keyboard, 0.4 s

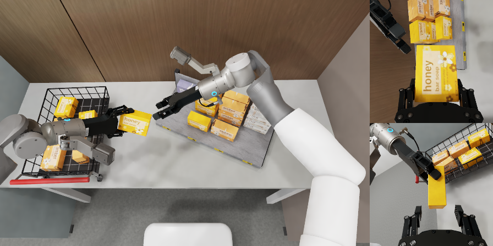R -96 580 340, -89 40 -21, 3 51 86, 57. L -194 609 322, 68 56 46, -32 80 -50, 63. Camera 879, -3 89 45, 100 3 0

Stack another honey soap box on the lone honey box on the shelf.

R> a30 f16 s10 L> r1 x41
